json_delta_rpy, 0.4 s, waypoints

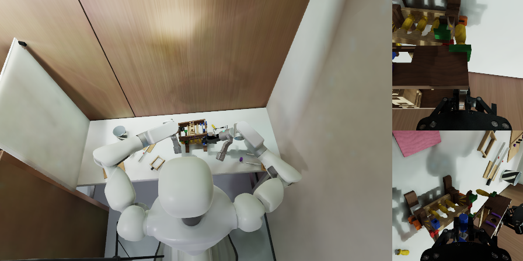R 461 -98 182, 18 70 -69, 0 70 71, 13. L 559 55 185, 50 -13 -86, 0 99 -15, 8. Camera -136 -29 1298, 52 -2 -85, -7 -100 -3

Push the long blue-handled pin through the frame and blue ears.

{"right": {"position": {"x": -73.5, "y": 0.3, "z": 0.0}, "rotation": {"roll": 0.2, "pitch": 0.1, "yaw": 0.0}, "grip": 0.00}, "left": {"position": {"x": 0.1, "y": 0.1, "z": 0.1}, "rotation": {"roll": -0.1, "pitch": 0.0, "yaw": 0.0}, "grip": 0.00}}
